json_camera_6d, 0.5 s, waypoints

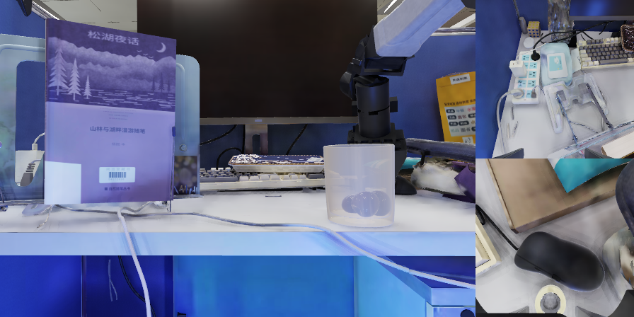R 281 45 614, 25 85 46, 90 -4 -43, 56. L -305 -191 379, 2 67 74, 100 -1 -1, 74. Camera 73, -1 -100 1
{"right": {"position": [0.281, 0.045, 0.614], "rotation": [0.351, -0.519, 0.779, 0.902, -0.036, -0.430], "gripper": 0.056}, "left": {"position": [-0.305, -0.191, 0.379], "rotation": [-0.003, -0.738, 0.675, 1.000, -0.014, -0.011], "gripper": 0.074}}

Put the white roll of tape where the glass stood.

{"right": {"position": [0.282, 0.058, 0.621], "rotation": [0.336, -0.522, 0.784, 0.912, -0.027, -0.408], "gripper": 0.056}, "left": {"position": [-0.305, -0.191, 0.379], "rotation": [-0.003, -0.737, 0.675, 1.000, -0.013, -0.010], "gripper": 0.074}}
